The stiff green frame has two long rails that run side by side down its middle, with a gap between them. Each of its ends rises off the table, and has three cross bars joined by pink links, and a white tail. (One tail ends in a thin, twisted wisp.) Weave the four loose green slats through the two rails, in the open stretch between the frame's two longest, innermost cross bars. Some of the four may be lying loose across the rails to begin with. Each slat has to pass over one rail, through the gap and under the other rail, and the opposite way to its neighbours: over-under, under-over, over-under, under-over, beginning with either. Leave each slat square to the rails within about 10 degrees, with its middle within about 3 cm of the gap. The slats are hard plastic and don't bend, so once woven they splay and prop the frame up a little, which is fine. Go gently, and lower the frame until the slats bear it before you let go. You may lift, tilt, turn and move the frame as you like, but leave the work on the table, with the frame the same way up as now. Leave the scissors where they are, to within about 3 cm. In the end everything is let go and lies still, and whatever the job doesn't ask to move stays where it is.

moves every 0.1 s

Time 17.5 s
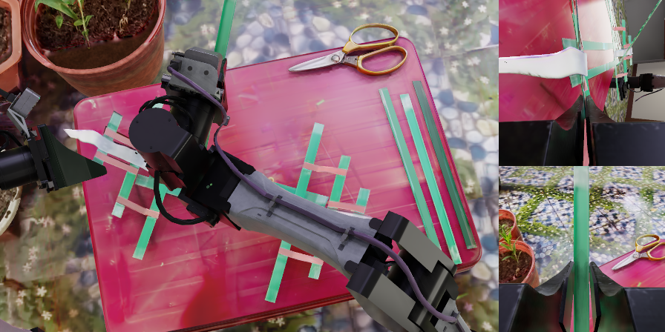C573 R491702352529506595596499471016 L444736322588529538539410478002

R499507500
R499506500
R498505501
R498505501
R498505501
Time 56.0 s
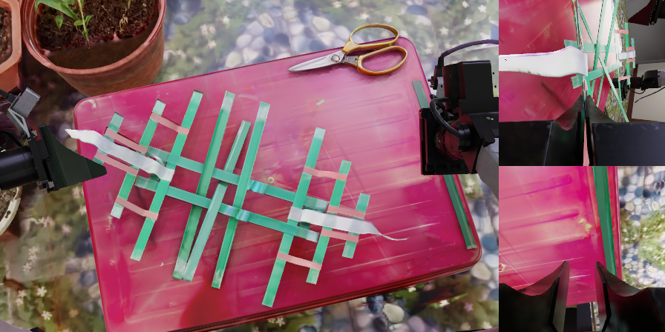C573 R577744323505596528600495501027 L444737322588529538539411478002

R528534517504480506500
R515530514504482505500
R507524513504484505500
R500515511505489505500
R496509510505492506500
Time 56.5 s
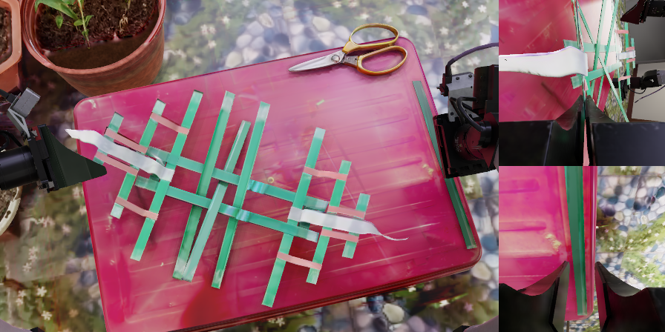C573 R587753326499596528598495518027 L444736322588529538539411478002

R494506507504495506500
R494506506504497506500
R494506505503498506500
R494506504503498506500
R495505503502499505500
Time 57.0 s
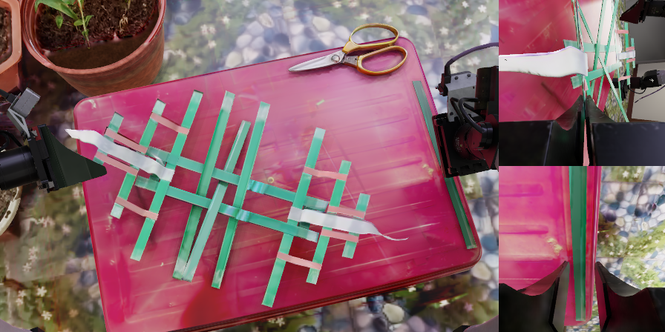C573 R587754327496595530598498520027 L444736322588529538539411478002

R496503503502499503500
R497501502
hold
hold
hold
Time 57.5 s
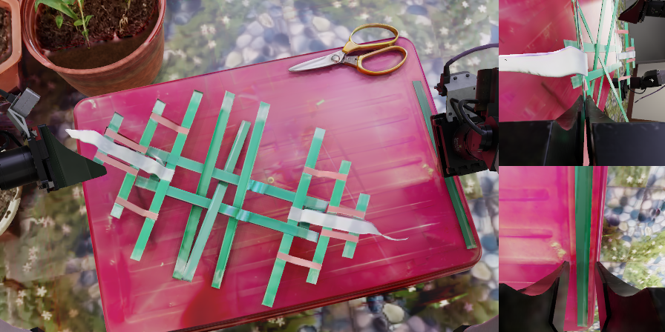C573 R586755327493595531598500521027 L444736322588529538539411478002

hold
R501501499
R501503498
R501507498
R501510499
R501511500
R501512501
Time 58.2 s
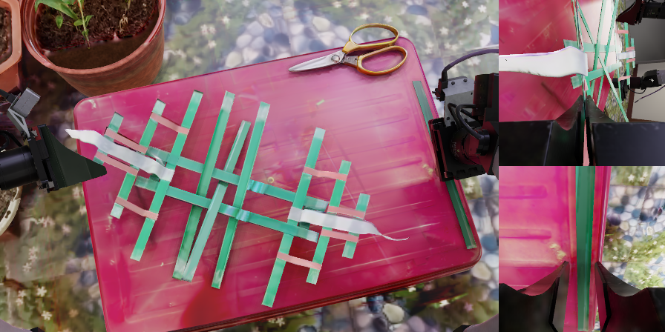C573 R586758326493595531598500521027 L444736322588529538539411478002

R501509502
R501505502
R502503502
R501503502
R501503502
R501504502
R501503502
R501504502
R501503502501500500473
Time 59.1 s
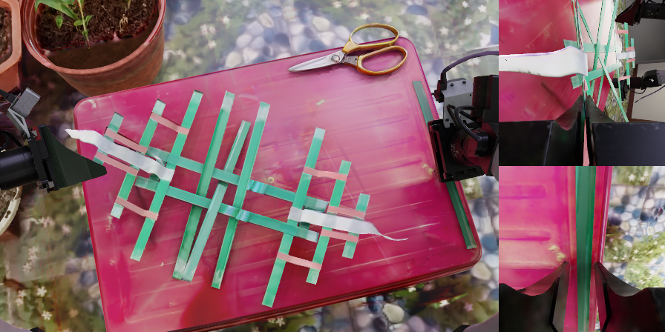C573 R586759326493595531598500521021 L444736322588529538539411478002

R501503502501500500473
R501503501500500500487
R501503500500500500487
R500492499499500500487
R499482497
R491463492497502501490
R483445489495503501490
R467430481493505503490
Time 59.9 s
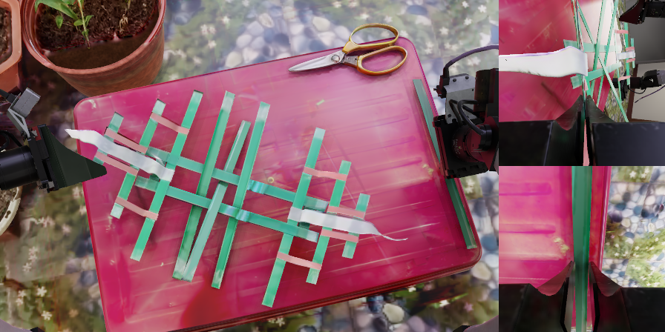C573 R584752327493595530598501520015 L444736322588529538539411478002

R454426472490507503490
R445433458485510504490
R444441450482513503490
R444446445481515503490
R444447444482517502490
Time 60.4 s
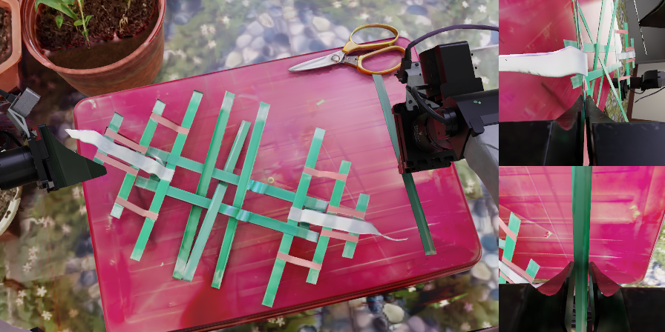C573 R559731319486597518598511515015 L444736322588529538539411478002

R443448445483518502490
R443450445483519502490
R443454445483519502490
R442460444481520502490
R440468444478521502490
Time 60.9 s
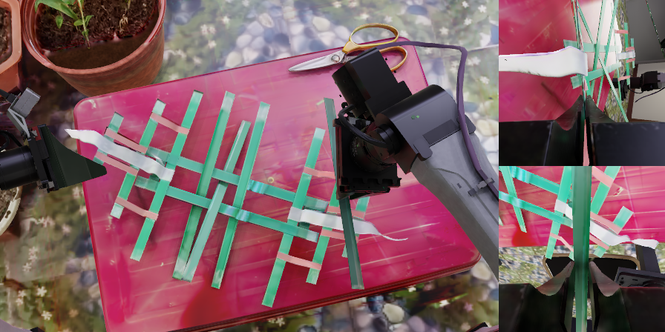C573 R532716304481598507598519499015 L444736322588529538539411478002

R438474444475522502490
R438480444473523502490
R438482445472523501490
R442486448472523501490
R446489452472522501490
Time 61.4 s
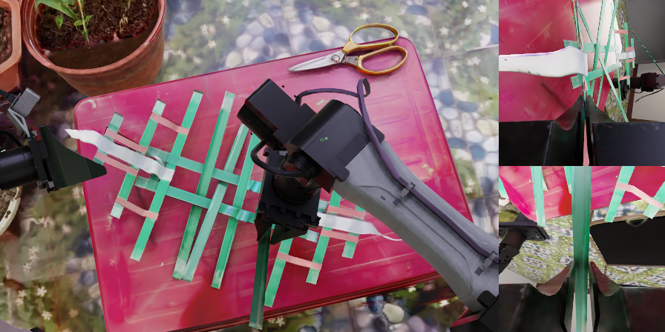C573 R505713288475595484594521474015 L444736322588529538539411478002

R460491460475520500490
R469490470480516500490
R481488481487512500490
R488487488492507501490
R493487492496504501490
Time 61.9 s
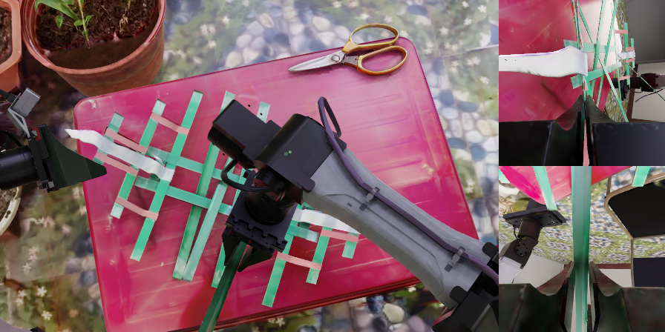C573 R496713281471591471589514457015 L444736322588529538539411478002

R495488493497502501490
R496489493
R497490493
R499492493
R501495494
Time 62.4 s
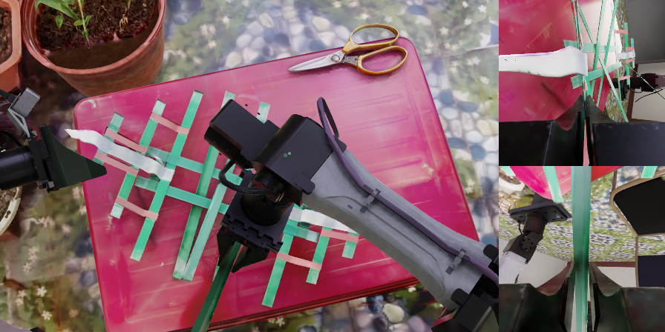C573 R494711280469590471588516455015 L444736322588529538539411478002

R503497495
R504499496
R505500497
R504501497
R502500498
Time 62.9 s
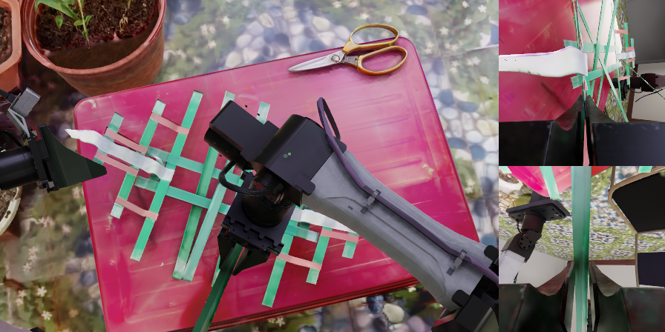C573 R495711279470590469588514455015 L444736322588529538539411478002

hold
hold
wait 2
R503506502
R505512504501501500490
R505522505500501499490
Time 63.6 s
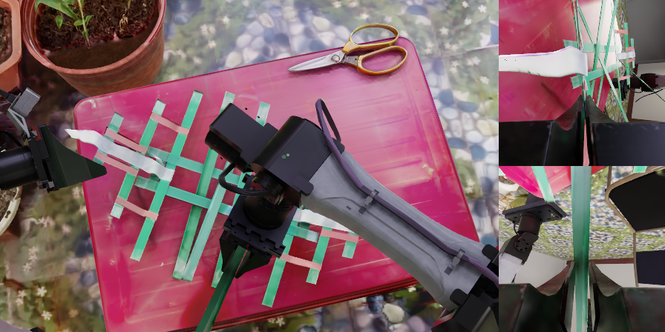C573 R496713278472590467588510454015 L444736322588529538539411478002

R503526509
R500523514503501502490
R499520518504501504490
R500519520507500504490
R501520520509499503490
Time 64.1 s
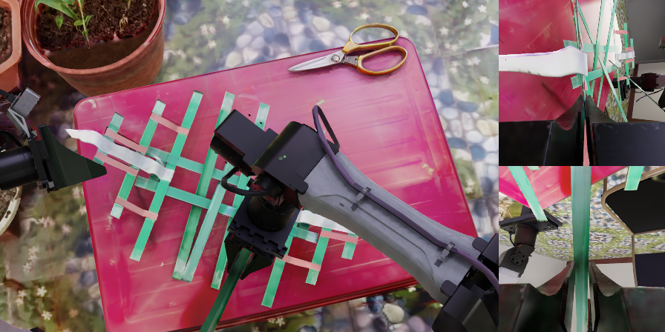C573 R497720279473590467588509454015 L444737322588529538539411478002

R503527522511499501490
R505534526513499499490
R507538531516499497490
R508538536517499496490
R507536543519498495490
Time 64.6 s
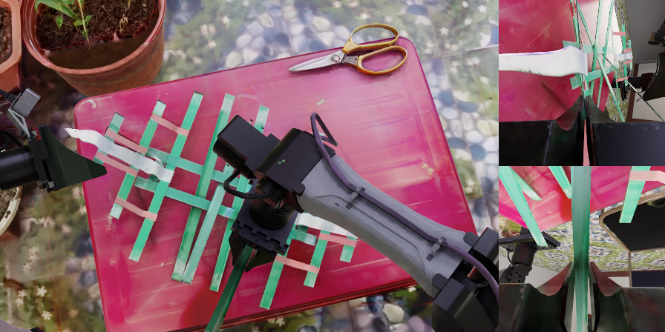C573 R499730284477594475589511457015 L444737322588529538539411478002

R507535548520497494490
R509534550520496493490
R511532550520496492490
R511526548519496492490
R510522547517496492490
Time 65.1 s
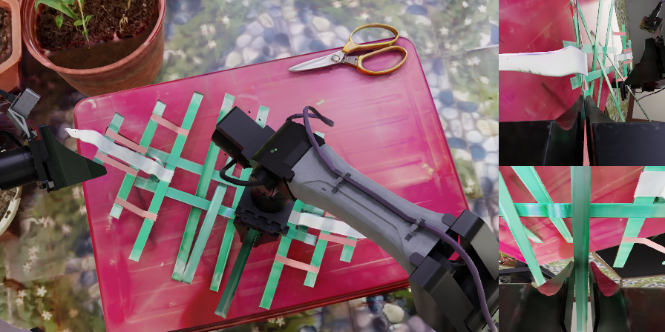C573 R502740294486598488592508462015 L444737322588529538539411478002

R508517544516496493490
R507514541514497493490
R506510532512498495490
R505507526510499497490
R505505522508499498490
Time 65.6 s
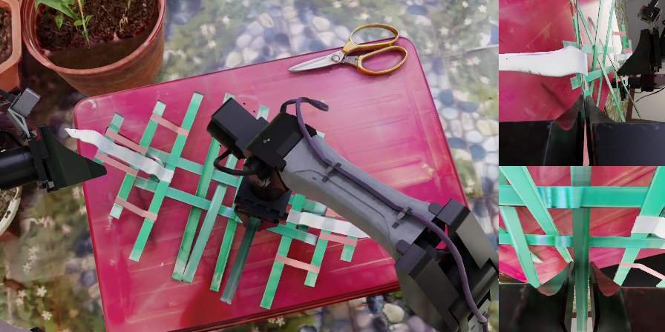C573 R503743300492600494594505466015 L444736322588529538539411478002

R504504521508500498490
R504504520507500499490
R503504520507500499490
R502503518506500499490
R500502514505500500490
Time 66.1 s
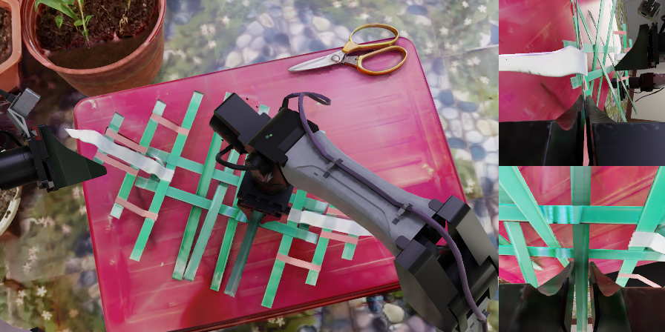C573 R504744304494600498594505466015 L444736322588529538539410478002

R499501508504500500490
R499500503
hold
hold
R500499498
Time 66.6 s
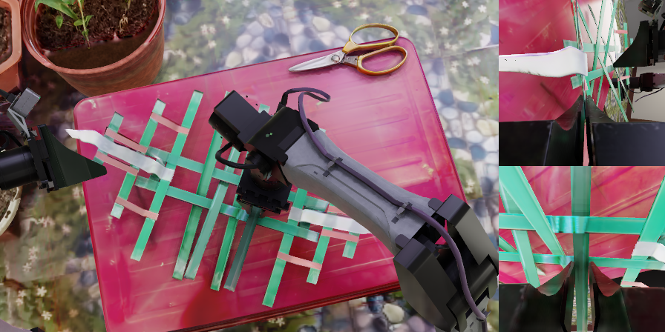C573 R504744306494600502594506467015 L444736322588529538539410478002

R500499497
R500499498
R500499497
R500499497
R500499498
R500499498
R500499498
R500499498
R501499498
R501499498
R501499498
R501500498
R501500498499500500514
R501500498499500500514
R501500498499500500512
R501500498
hold
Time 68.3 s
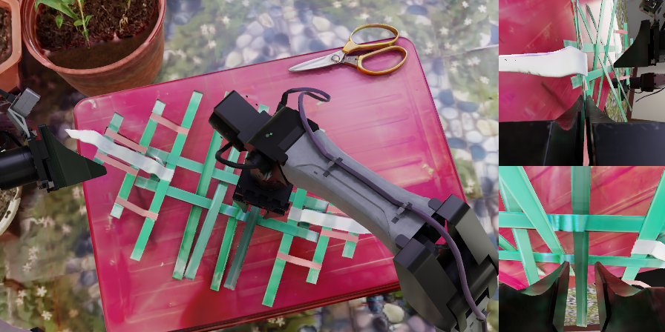C573 R504744306494600502594506467027 L444736322588529538539411479002

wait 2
R503490502
R504480505
R510467508500499500500
R515457512502498501500
R534449508506492499500
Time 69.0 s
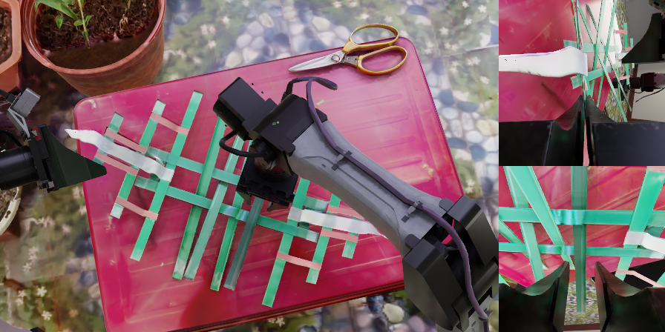C573 R507738308494600502594506467027 L444737322588529538539411479002

R550443502509487498500
R563439497512482497500 L500505500
R573444496514479494500 L500511500501500500498
R576454494513478492500 L500516499
R573461495512478490500 L501522498501500500498
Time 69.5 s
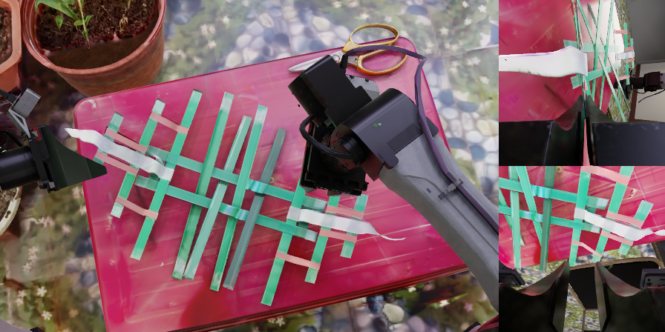C573 R529714307490598518598513486027 L444738322587529539540411477002

R559472496510481491500 L501522497
R546480497508484491500 L501520498501500500498
R528491498504488492500 L500517499
R516498500502492494500 L500515499
R510501502501496495500 L501512499
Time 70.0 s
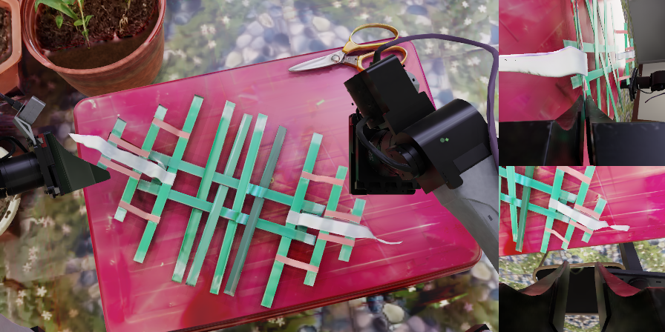C573 R541706306491597524600509502027 L444743322587529539540412475002

R508501503501498496500 L501509498
R508500503501499496500 L501508498
R507500503501500497500 L500507498
R506500503 L501507498
R503500502 L501507498
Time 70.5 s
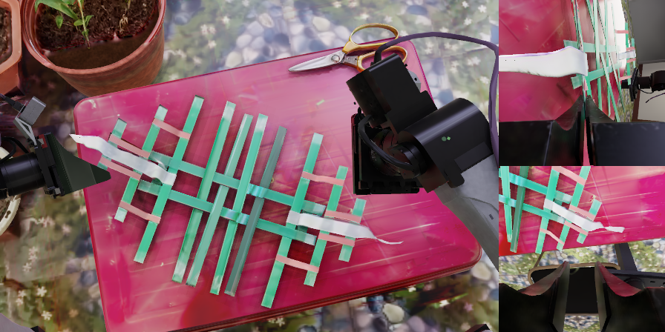C573 R543707306493597524600506503027 L444744322587529539540412475002

R502500501 L501506498
L500505499
L500503499
L500503500
L499502500
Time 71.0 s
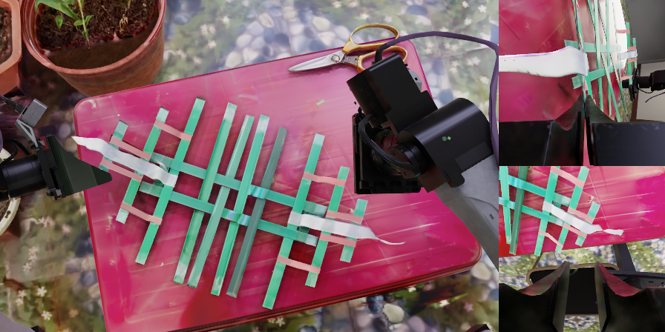C573 R543707306494597524600506503027 L445745322588528539539411475002

L499502500
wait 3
L500501500500500501534
L499501500500500501534
L500500500500500500524
hold
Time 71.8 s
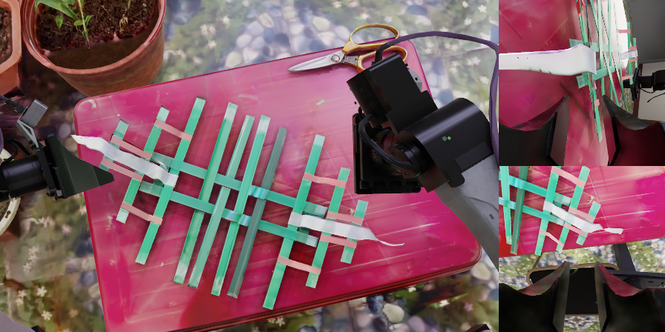C573 R543707306494597524600506503027 L444746322588529539540412475035

hold
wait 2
L492496496
L484494492
L474490488
L471486486
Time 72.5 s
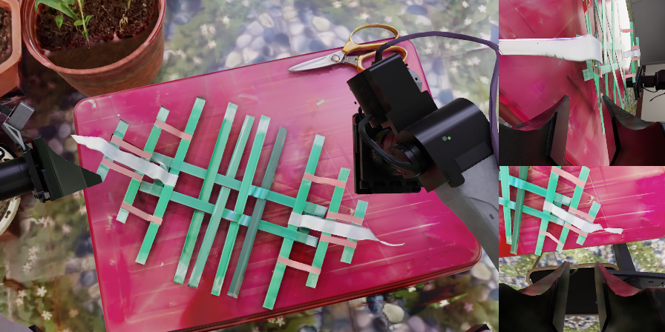C573 R543707306494597524600506503027 L438745321586530541542413475035

L470476479
L471466474499503497500
L478464474498503497500
L485466475496504497500
L497476478495504496500
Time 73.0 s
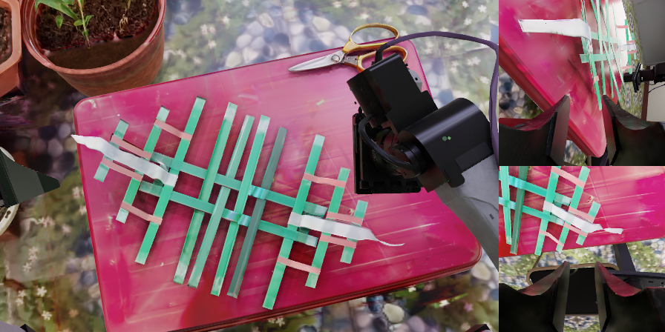C573 R543707306494597524600506503027 L425737317586529542543415471035

L503484484495504496500
L504490489495502496500
L503492493495501497500
L502493495496501497500
L502493495496501498500
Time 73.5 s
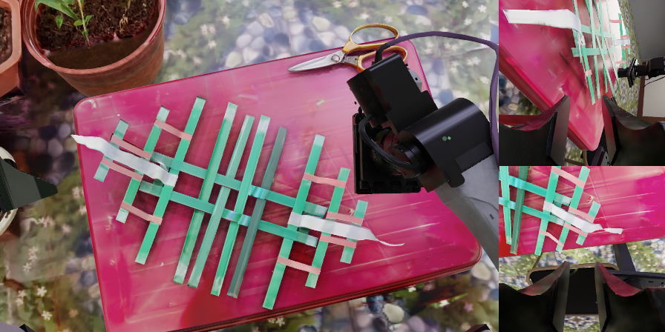C573 R543707306494597524600506503027 L425735314587528540541413472035

L501494497496500498500
L501495498497500498500
L500497498
L500498499
hold
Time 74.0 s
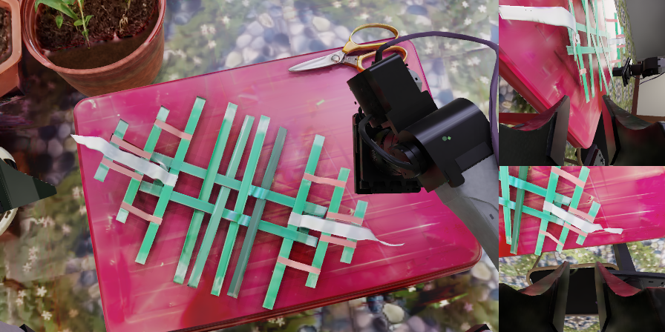C573 R543707306494597524600506503027 L426733313588528539539412474035

hold
hold
hold
hold
hold
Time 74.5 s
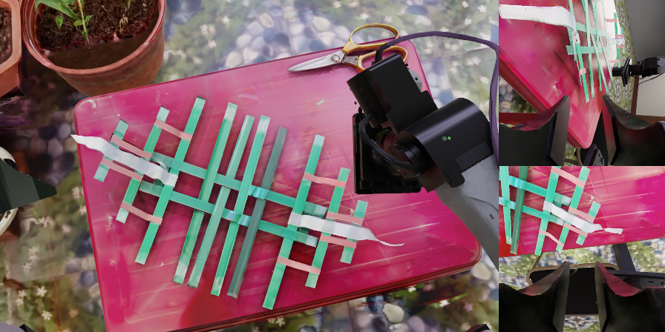C573 R543707306494597524600506503027 L426733313588528539539412474035

hold
hold
hold
hold
hold
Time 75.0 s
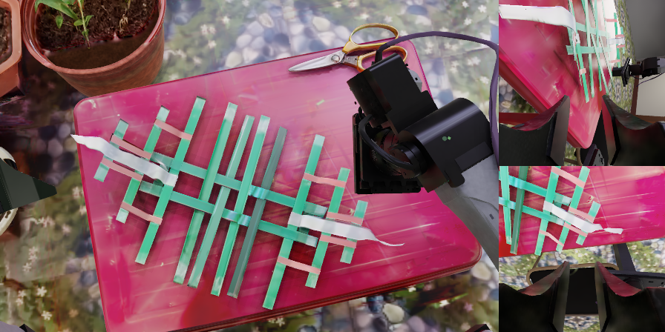C573 R543707306494597524600506503027 L426733313588528539539412474035

hold
hold
hold
hold
hold
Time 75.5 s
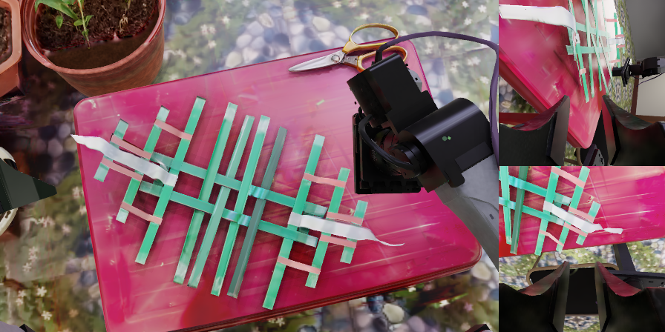C573 R543707306494597524600506503027 L426733313588528539539412474035

done
